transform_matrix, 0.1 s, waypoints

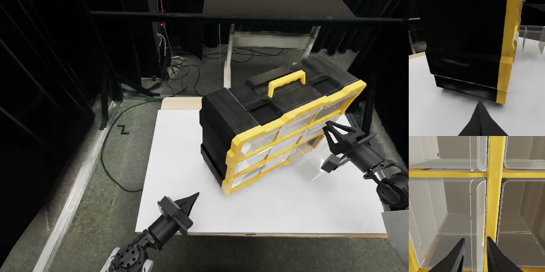R 523 -289 193, 89 46 0, 0 0 100, 21. L 358 87 93, 74 -67 -9, -67 -74 1, 0. Camera 159 59 640, 60 1 -80, 0 -100 -1
right matrix: -0.464 -0.002 0.886 0.523 0.886 0.000 0.464 -0.289 -0.001 1.000 0.002 0.193; gripper: 0.021
left matrix: 0.072 -0.668 0.740 0.358 -0.057 -0.744 -0.666 0.087 0.996 0.005 -0.092 0.093; gripper: 0.000

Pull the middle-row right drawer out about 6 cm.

right matrix: -0.460 0.000 0.888 0.525 0.888 -0.008 0.460 -0.289 0.007 1.000 0.004 0.193; gripper: 0.022
left matrix: 0.072 -0.669 0.740 0.358 -0.058 -0.744 -0.666 0.087 0.996 0.005 -0.092 0.092
